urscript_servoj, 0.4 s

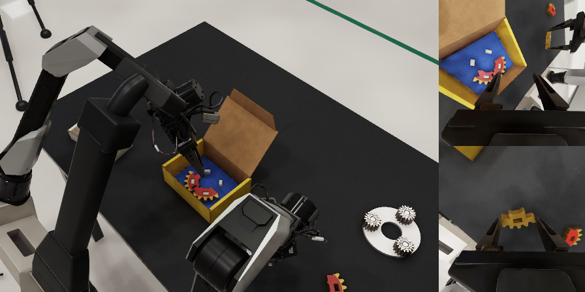R joints 3 78 -47 21 13 -44, 275 -261 69, 16 29 -94, 77 -63 -6, 69. L joints -49 100 -82 20 -8 -14, 312 -16 129, 7 -67 -74, -48 -67 56, 64. Camera -106 -516 964, 45 47 -76, 72 -69 0
servoj([0.0550, 1.3559, -0.8199, 0.3650, 0.2276, -0.7715]) # right
rq_move(74) # right
servoj([-0.8600, 1.7510, -1.4356, 0.3536, -0.1373, -0.2440]) # left
rq_move(86) # left

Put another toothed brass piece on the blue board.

servoj([0.1450, 1.2615, -0.7670, 0.2487, 0.3072, -0.6648]) # right
rq_move(146) # right
servoj([-0.7782, 1.6924, -1.3175, 0.2253, -0.3286, -0.2998]) # left
